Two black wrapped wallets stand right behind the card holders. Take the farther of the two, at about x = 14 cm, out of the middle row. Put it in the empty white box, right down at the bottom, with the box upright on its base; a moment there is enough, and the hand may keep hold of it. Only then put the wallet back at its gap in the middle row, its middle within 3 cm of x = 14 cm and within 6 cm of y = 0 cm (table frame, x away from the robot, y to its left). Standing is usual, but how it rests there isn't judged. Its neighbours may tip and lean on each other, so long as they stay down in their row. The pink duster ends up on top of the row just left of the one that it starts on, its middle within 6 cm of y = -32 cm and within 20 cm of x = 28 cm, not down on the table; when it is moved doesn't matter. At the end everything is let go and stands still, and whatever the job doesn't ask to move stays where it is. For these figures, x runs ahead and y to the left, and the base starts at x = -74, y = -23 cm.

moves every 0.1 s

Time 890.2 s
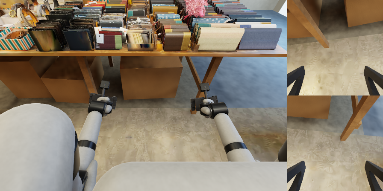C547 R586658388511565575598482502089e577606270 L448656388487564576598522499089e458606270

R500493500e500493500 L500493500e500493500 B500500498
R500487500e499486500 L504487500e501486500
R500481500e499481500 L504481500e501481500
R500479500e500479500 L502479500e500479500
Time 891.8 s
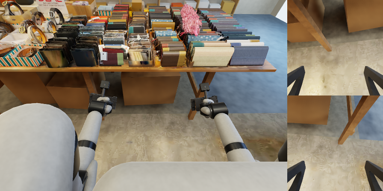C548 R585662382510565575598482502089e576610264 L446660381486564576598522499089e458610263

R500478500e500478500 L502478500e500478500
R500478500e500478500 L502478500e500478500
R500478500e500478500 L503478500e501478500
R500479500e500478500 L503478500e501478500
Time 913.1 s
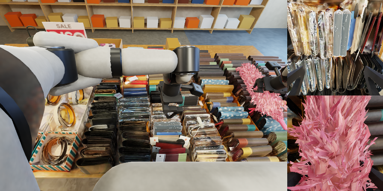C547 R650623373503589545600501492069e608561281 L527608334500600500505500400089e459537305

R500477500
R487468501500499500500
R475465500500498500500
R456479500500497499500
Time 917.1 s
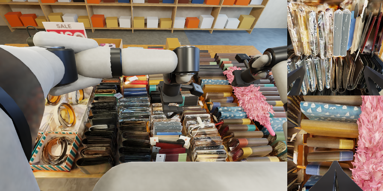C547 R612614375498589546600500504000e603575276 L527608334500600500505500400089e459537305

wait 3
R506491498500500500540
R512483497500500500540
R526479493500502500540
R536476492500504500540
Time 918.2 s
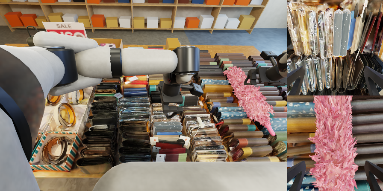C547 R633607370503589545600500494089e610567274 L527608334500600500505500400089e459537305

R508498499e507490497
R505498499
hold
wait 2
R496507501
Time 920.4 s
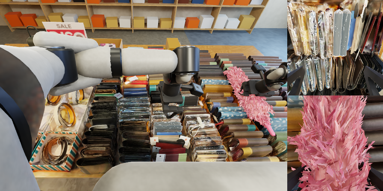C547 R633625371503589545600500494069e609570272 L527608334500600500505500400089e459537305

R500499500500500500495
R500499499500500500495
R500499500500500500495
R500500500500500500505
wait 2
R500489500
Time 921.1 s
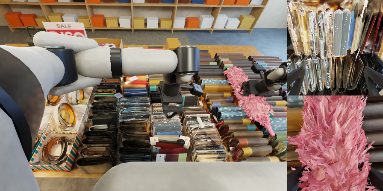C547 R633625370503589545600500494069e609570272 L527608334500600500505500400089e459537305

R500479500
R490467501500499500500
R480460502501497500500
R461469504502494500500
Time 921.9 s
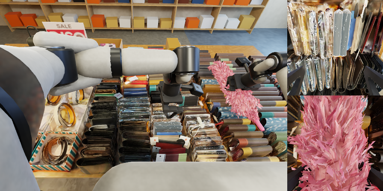C547 R610617371497589545600500505069e606575272 L527608334500600500505500400089e459537305

R496520500
R506513501
R503511502
R501506501
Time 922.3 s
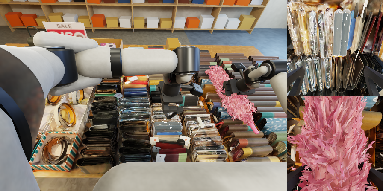C547 R610623371498589546600500505069e606576271 L527608334500600500505500400089e459537305

R501502500
hold
hold
R501500500500500500521
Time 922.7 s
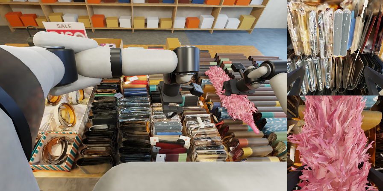C547 R610623371498589546600500505073e606576271 L527608334500600500505500400089e459537305

R500500500500500500521
R500500500500500500513
hold
hold
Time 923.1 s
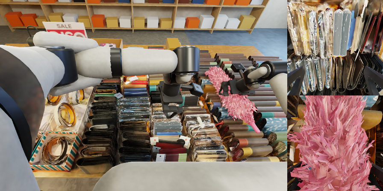C547 R610624371498589546600500505089e606576271 L527608334500600500505500400089e459537305

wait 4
R500486498502497500500
R500472497504494501500
R500455492507490501500
R498446488509488501500
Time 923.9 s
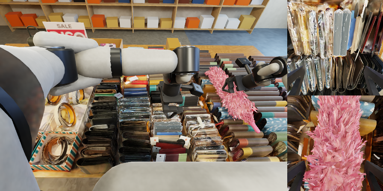C547 R609615369493586550599501513089e610573267 L527608334500600500505500400089e459537305

R491465481507482501494 L503510499500501500494
R484490475504476503494e529466464 L507521498500501500494
R478508467501473504488e524471461 L512536496500502499488e513517502
R479510465502473503488 L516543495499503499488e516520502
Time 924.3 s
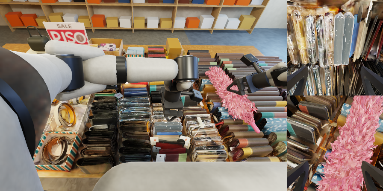C547 R602604361469579553588503547076e621563252 L529618335500600501504501400076e462542305

R474512464502473503488 L515537495499502500488
R473517462501473503488 L514531495499502499488
R473516463502473504488 L509523497500502499488
R473512464502473504488 L503519499500500500488
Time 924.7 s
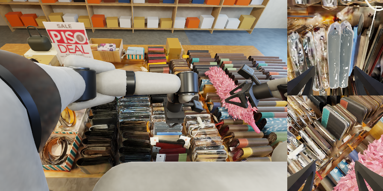C547 R591608347446574540563504578056e622564240 L533630333500600499502499400056e466549305

R473510465503473504488 L501510500501500500488
R474508467504473504488 L502503499501501499488e503494501
R478507471503477504488 L502500499500501499488e503490502
R482505475503480504489 L500499501500500500488
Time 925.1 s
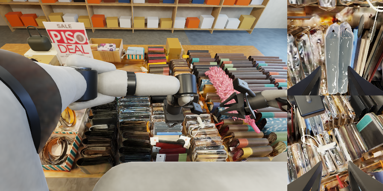C547 R581611335431569522532502595038e621566234 L533632332501600499502499400039e467549305

R489502485502487502494 L501499502501500500488
R493502491501492501500 L502500500500501500488
R497500496500497501500e498504499 L501499499500500500491
Re497505498
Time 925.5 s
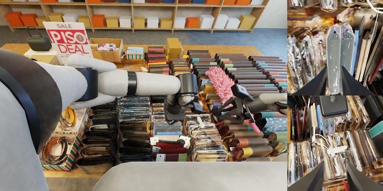C547 R578613330427567513519501598032e620567233 L533632333501600500502500400020e467548305

R500497501
R500496502
R500497501
R501497501
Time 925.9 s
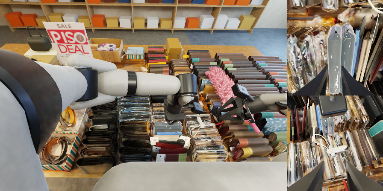C547 R578613330427567514519501598032e620568233 L533632333501600500502500400020e467548305

R500498501
R500498501
R500498501
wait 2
L498504501
L496508502
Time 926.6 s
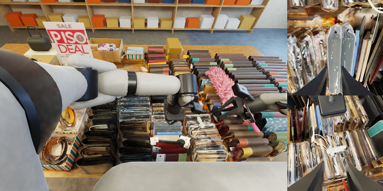C547 R578612330427567514520501598032e620568233 L533632333501600500502500400020e467548305

L492508502
L490506500
L487504501
L485505500e491492499
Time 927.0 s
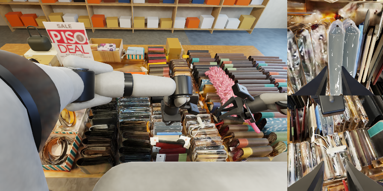C547 R578612330427567514520501598032e620568233 L531634333502600500502500400020e465549305

L485505499e492491499
L483505500
L481506500
L482506498
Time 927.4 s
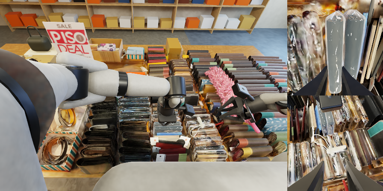C547 R578612330427567514520501598032e620568233 L526636334501600501502501400020e462547304

L487506499
L497504500
L500503500
L501502499
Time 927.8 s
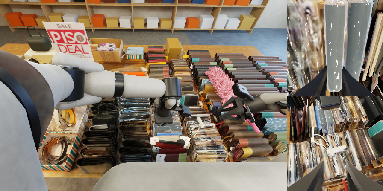C547 R578612330427567514520501598032e620568233 L523637333500600500502500400020e460547304

L501501498
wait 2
L500501499500501500494
L501500499500501500494
L500500500500500500491
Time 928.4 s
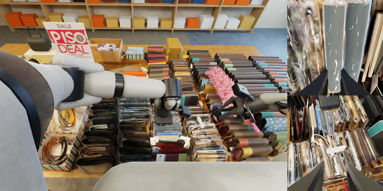C547 R578612330427567514520501598032e620568233 L523638333501600500502500400016e460547304

L500499500500500500491
L500499500500500500495
L500499500500500500495
L500495499499500500494
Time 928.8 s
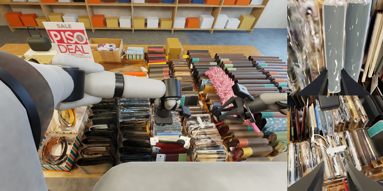C547 R578612330427567514520501598032e620568233 L523638333501600500502500400016e460547304

L500491498498500500504
L497487498498500497500
L496483500499500494500
L491480500499499485500
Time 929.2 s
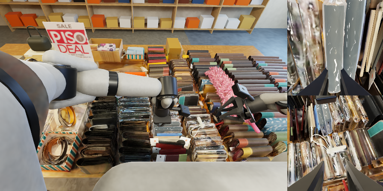C547 R578612330427567514520501598032e620568233 L523634332508600498500498400015e455544302

L489476502500499478500
R489504498500497500500 L483479503501498477500
R478508497500495500500 L482484503500498477500
R459516494501491500500e505492516 L484485502500498476500
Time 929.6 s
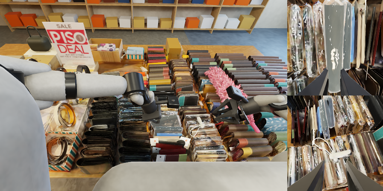C547 R572616329426566510516502599032e620567235 L519627332541591499499499400015e436541292

R447520494502487499500e509482529 L483485502500498476500
R448518494501487499500 L484488501500498480500
R459511500503488498500 L486490501499498483500
R470507506505493499500 L494492501499499491500
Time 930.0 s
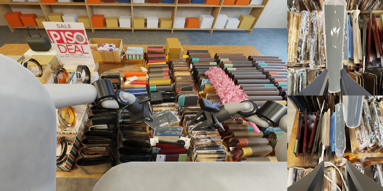C547 R554626325427568497500504600032e622562246 L513624332562578499500499400015e425540282

R472506508504498502500 L497495502
R479511505 L500496503
R482513501 L500496503
R492506502 L500496503
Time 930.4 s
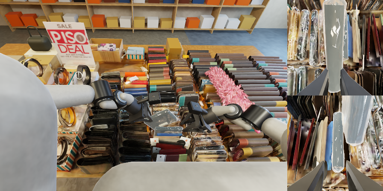C547 R544630326426567498497501600032e618571247 L513624331564577499500498400015e424540281

R498500503e500498503 L501496503
R501499502e501495503 L501496503
L501497502
L501497501
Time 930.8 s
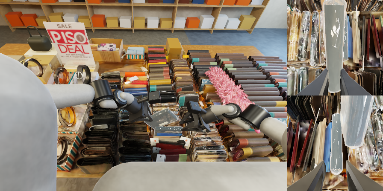C547 R543630327426567498498500600032e617572248 L513623332564577499500498400015e424540281

L500497501
L500498501
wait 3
R495506501
R490513501
R486514502
R486511504
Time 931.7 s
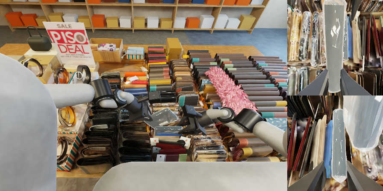C547 R541635326426567498498501600032e615575248 L513623332564577499500498400015e424540281

R492505504501500500494
R497500503500500500494
R500498502500500500488
R499498502500500500491
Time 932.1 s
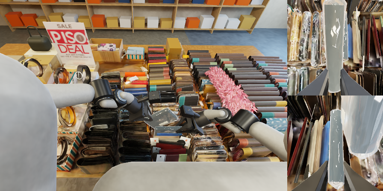C547 R539637327426567498498501600019e614577249 L513623332564577499500498400015e424540281

R499498501
R499498500
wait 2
R500499498
R500499496
R501500497 L495489500
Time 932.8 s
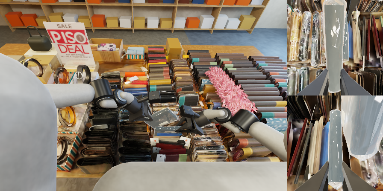C547 R539637327425567498498501600017e614577249 L513622332564577499500498400015e424539281

L490478500
Re503493502 L481470500501500501500
Re504493502 L472470501501500503500
R500499498 L455468500500500507500
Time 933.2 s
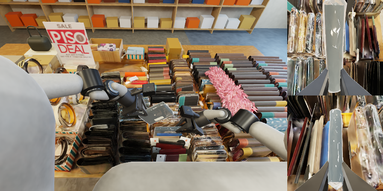C547 R539637327426567498498501600017e614576249 L505612332562578498499498400015e421530275

R499498499 L443465500500500510500
L432470503501495512500
L429477503501490513500
L427486502500487514500
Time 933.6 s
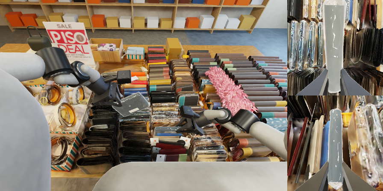C547 R539637327426567499498501600017e614576249 L479600334549587504508500400015e417515262

L426491502499485515500
L425496501499485515500
L422496503499485515500
L421497502499484515500
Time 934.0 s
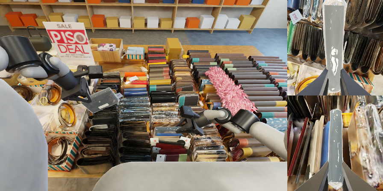C547 R539637327426567498498501600017e615576249 L451597336530595512528503404015e417509253

L423497502499485514500
Re502494503 L424498502499485511500
Re503494503 L423499502498485510500
R502499501 L423499502498485510500
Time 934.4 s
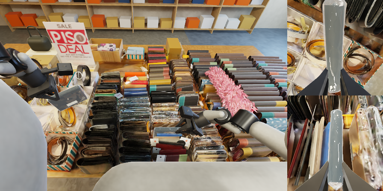C547 R538637326425567498498501600017e615575250 L421596338512598515546508412015e417508251

R502499502 L425501501498485510500
R501499501 L425503500498485509500e494509506
R501499501 L425503501498485509500e493512510
L434508496497487508500
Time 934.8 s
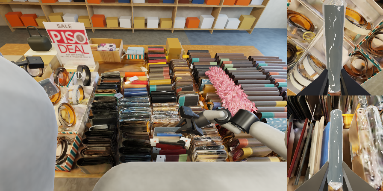C547 R538637326425567498498501600017e615575250 L395593343498598518559516421015e415510253

L439511491495487507500
L460505497497492505500
L478501502499496503500
L490502499
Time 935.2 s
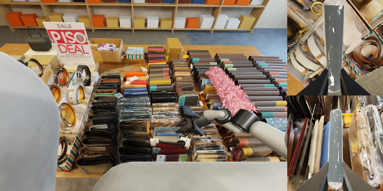C547 R539637326426567498498501600017e615574250 L376596340489599513568517429015e415514257

L495502497
L497501498
L498501498
L498501498
L497500498
L498500498
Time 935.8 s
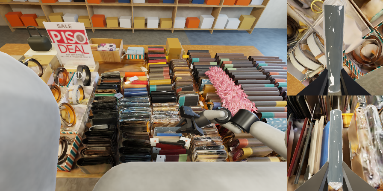C547 R539637326426567498498501600017e615574250 L376597340489599512569517429015e415514257

L498499499
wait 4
L498510499
L496520497
L496537496499500499500
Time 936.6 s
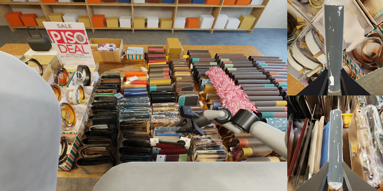C547 R539637326426567498498501600017e615574250 L373602338487599511570517430015e414517259

L496546497
L500550498
L503547500
L504543503
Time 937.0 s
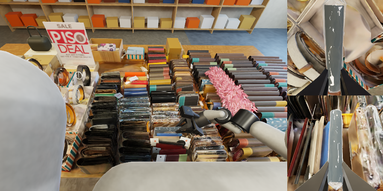C547 R539637326426567498498501600017e615574250 L371620337487599510570516430015e414526264

L505543503
L505535502
L505528501
L502519503
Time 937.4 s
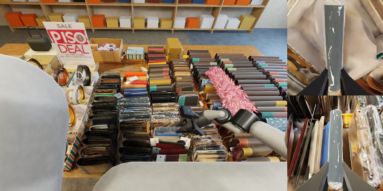C547 R539637326426567498498501600017e615574250 L372634336489599509570515430015e414534268

L501514504
L502512503
L502510502
L503506502
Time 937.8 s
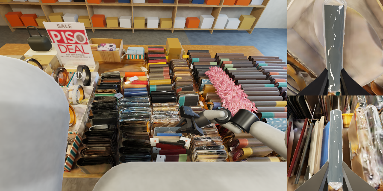C547 R539637326426567498498501600017e615574250 L371637337488599510570515431015e415537269

L504505502
L505504502
L504504502
L505504502
L505504502
L505504502
L505504502
L505504502
L505504502
L505504502
L505504502
L505504502
L505504502
L505504502
L505492502
L504480502
L503459502
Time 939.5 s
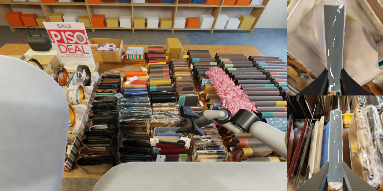C547 R539637326426567498498501600017e615574250 L374634338489599511568515429015e415534268

L498443501
L494431499
L496430497
L512434497501501499500
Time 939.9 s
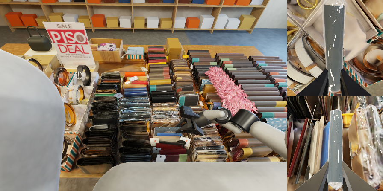C547 R539637326426567498498501600017e615574250 L374609338489599512568516428015e414520260

L523437496502503499500
L546460496502508495500
L560481496502511492500
L568495495500513491500
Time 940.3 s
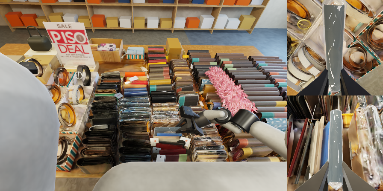C547 R539637326426567498498501600017e615574250 L393596337498599514560512421015e415510251

L569497496501513492500
L569495499502513492500
L567495498502512492500
L567497497501512492500
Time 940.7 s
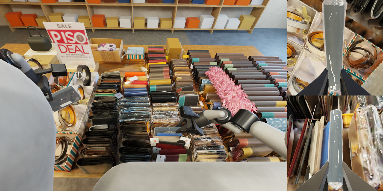C547 R539637326426567498498501600017e615574250 L418597337510598514547508412015e416508249

L570498497501513491500
L569500497501513489500
L572502497501513487500
L573503496501512486500
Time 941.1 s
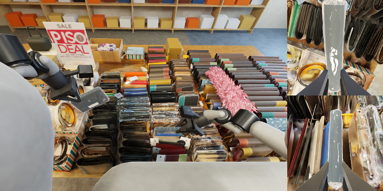C547 R539637326426567498498501600017e615574250 L448597336528595513530504405015e416510252

L575504495501512485500
L575506494500512484500
L574506493500512484500e496525522
L574506493500513484500e497529525
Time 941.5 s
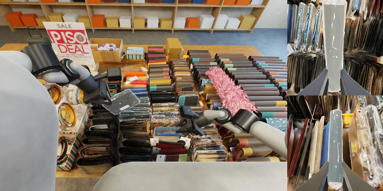C547 R539637326426567498498501600017e615574250 L477599335548587507514501401015e415517260

L573507493499512484500
L562510493499510486500
L552512495500508488500
L538519497500504493500
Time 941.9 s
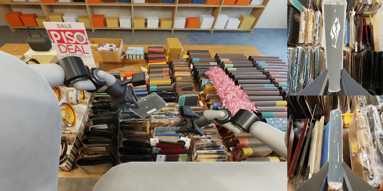C547 R539637326426567498498501600017e615574250 L501604333563577500502499400015e417529270

L531525498500502497500
L522524497
L515520497
L506511498
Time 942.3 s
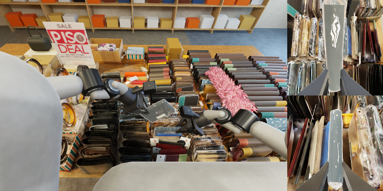C547 R539637326426567498498501600017e615574250 L509612333565576499500500400015e419538275

L502504499
hold
hold
hold
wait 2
